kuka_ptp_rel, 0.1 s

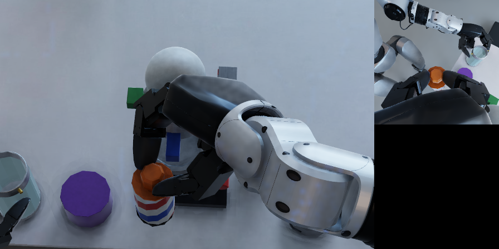R joints -80 -43 62 -17 42 61 0, 279 30 233, -35 52 -78, 85 52 -3, 18, tips -13 63 126, -14 90 123, -50 35 57. L joints -12 7 24 26 14 2 -1, 339 212 59, 64 -72 -25, 75 67 -1, 51, tips 9 49 127, 11 110 134, 44 38 56. Camera 4 -1 863, 46 1 -89, 2 -100 0

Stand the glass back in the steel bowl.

R: GRIP(0.0)
L: PTP_REL {A1 0.00, A2 0.00, A3 0.00, A4 -0.17, A5 0.03, A6 0.25, A7 0.03}
L: GRIP(6.2)
